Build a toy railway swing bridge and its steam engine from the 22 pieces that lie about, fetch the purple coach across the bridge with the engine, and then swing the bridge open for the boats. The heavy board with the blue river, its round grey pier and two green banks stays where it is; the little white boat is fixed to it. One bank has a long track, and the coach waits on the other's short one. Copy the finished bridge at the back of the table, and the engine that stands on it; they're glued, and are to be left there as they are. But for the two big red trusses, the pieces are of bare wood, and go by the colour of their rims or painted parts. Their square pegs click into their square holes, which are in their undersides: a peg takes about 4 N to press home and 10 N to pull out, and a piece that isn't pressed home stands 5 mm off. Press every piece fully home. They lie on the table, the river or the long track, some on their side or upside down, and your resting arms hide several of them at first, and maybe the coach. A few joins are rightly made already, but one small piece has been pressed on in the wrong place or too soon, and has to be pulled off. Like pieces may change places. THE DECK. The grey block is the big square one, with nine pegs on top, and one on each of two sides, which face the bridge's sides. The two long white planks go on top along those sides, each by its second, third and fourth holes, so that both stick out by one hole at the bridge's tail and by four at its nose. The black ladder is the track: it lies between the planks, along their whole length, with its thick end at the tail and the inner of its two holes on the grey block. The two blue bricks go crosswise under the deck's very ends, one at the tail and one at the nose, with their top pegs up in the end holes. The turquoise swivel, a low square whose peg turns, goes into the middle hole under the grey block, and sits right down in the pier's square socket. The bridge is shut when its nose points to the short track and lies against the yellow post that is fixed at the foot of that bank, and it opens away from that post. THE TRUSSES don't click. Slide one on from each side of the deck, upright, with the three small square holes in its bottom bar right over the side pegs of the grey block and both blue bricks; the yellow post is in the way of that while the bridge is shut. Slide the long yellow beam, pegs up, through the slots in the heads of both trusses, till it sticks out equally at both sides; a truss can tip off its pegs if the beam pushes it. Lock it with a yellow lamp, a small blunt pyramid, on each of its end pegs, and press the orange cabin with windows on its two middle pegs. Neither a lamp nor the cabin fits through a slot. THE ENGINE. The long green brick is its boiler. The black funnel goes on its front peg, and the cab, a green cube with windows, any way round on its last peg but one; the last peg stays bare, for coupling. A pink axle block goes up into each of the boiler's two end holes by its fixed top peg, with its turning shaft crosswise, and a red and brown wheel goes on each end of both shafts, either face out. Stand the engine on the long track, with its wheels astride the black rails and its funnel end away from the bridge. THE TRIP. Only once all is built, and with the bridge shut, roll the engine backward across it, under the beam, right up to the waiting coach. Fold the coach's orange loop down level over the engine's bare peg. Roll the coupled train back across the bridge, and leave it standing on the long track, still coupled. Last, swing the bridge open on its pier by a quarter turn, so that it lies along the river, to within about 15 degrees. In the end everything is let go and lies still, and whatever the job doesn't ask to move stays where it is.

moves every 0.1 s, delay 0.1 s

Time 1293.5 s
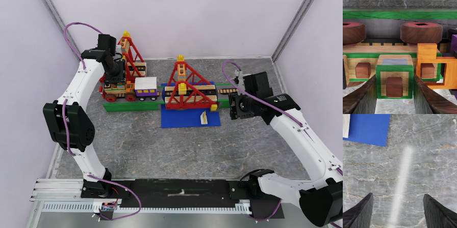C561 R564668346490582557599501516047 L440670390500587550600500501031

hold
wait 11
R492505504500506504500 L501500500500500500508
R483510507500513508500 L500499500
R476515510500519512495 L500499500500500500525
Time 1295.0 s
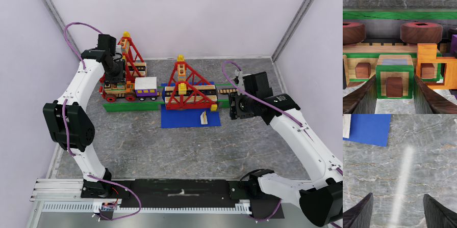C561 R563668346490582556599502515047 L440670390500587550600500501031

R474518514501523514495 L500499500500500500524
R476517516502526515482 L500498500500500500519
R476515519504527516485 L500497501
R475514520504527517482 L501490499
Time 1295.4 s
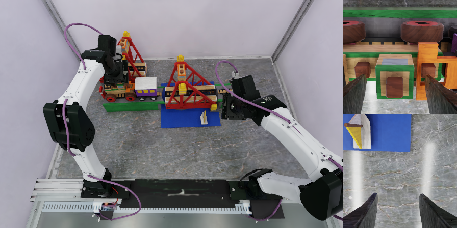C561 R555674348490582556599513498034 L440670390500587549600500501054

R474514520504527517492 L502483497
R474514520504527518482 L503470493
R475513520505527518487 L503457490
R476513520505527518483 L503463491
